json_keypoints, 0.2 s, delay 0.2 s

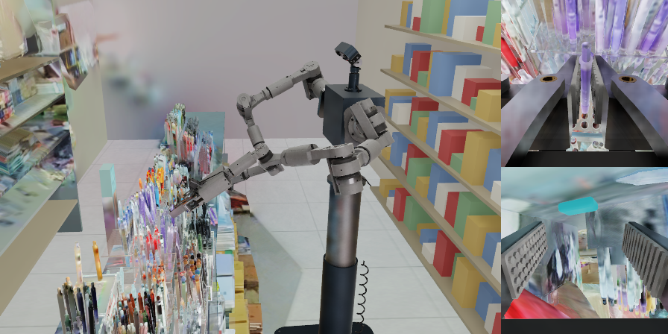R 528 -285 50, 85 -36 -39, 42 90 9, 60. L 645 484 280, 82 0 -58, 1 -100 1, 8. Camera 556 1836 912, -10 -93 -34, -99 10 0
{"right": {"points": [426.4, -241.8, 96.9, 511.6, -320.5, 46.4, 545.1, -248.7, 53.7]}, "left": {"points": [546.9, 483.9, 348.9, 645.2, 470.1, 280.0, 644.9, 498.0, 279.7]}}

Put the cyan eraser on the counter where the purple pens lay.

{"right": {"points": [427.6, -262.1, 85.0, 518.0, -338.4, 40.5, 546.0, -264.2, 40.6]}, "left": {"points": [546.9, 483.9, 348.8, 645.2, 473.3, 280.0, 645.0, 494.7, 279.7]}}
